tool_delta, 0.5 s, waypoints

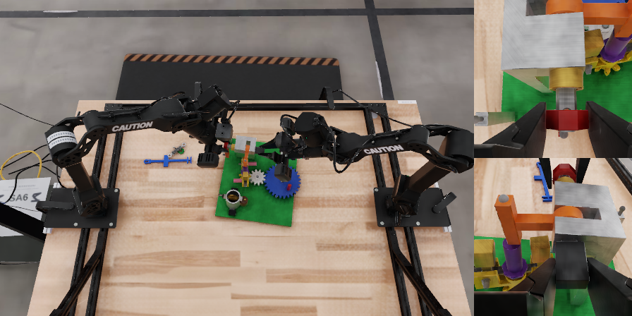R 73 914 447, -85 50 18, 14 -12 98, 19. L -39 916 463, 52 85 2, -15 12 -98, 23. Camera 1042, 0 91 42, 100 1 0

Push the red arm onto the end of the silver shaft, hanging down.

R500500500500500500484 L509500505500500500484
